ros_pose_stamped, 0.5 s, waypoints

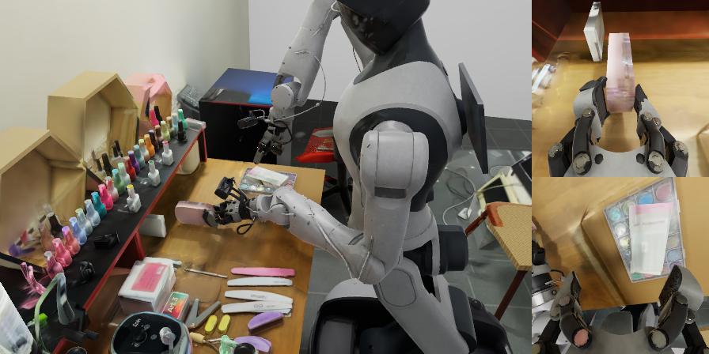R 364 -169 140, 31 8 -95, -33 -93 -18, 109. L 489 63 63, 96 5 -27, 5 -100 0, 33. Camera 88 950 890, 19 -79 -58, -97 -23 0
right_pose: {position: {x: 0.3638, y: -0.1692, z: 0.1395}, orientation: {x: -0.970, y: 0.180, z: -0.147, w: 0.066}}
right_gripper: {position: 0.1088}
left_pose: {position: {x: 0.4886, y: 0.0631, z: 0.0626}, orientation: {x: -0.796, y: -0.020, z: -0.604, w: 0.014}}
left_gripper: {position: 0.0326}

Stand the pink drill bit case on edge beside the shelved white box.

right_pose: {position: {x: 0.3512, y: -0.1992, z: 0.1380}, orientation: {x: -0.979, y: 0.159, z: -0.129, w: -0.016}}
right_gripper: {position: 0.1097}
left_pose: {position: {x: 0.4888, y: 0.0641, z: 0.0621}, orientation: {x: -0.796, y: -0.020, z: -0.604, w: 0.013}}
left_gripper: {position: 0.0000}
